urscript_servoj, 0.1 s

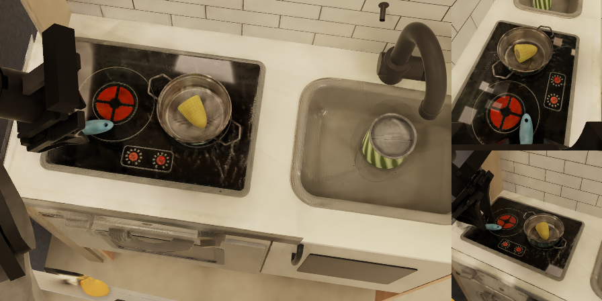R joints 31 128 90 -66 43 111, 362 118 34, 19 -67 -72, -96 -27 0, 45. Camera 98 -115 876, 29 4 -96, 14 -99 0
servoj([0.5390, 2.2426, 1.5657, -1.1452, 0.7423, 1.9333])
rq_move(99)

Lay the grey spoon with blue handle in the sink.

servoj([0.5214, 2.2545, 1.5308, -1.0831, 0.7574, 1.9113])
rq_move(98)
